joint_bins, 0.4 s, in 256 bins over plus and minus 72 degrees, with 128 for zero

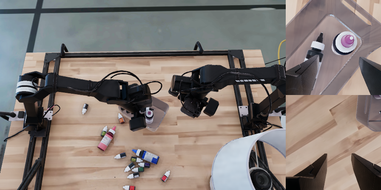R joints -7 91 74 -68 4 -67, 50 -173 147, 7 9 -99, 50 86 12, 29. L joints 4 109 80 -35 -1 -5, 32 15 103, 4 -42 -91, -99 -15 2, 51. Camera -305 11 1023, 41 0 -91, -2 -100 -1

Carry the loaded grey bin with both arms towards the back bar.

136 148 143 133 129 137 91 140 121 126 109 128 87 91
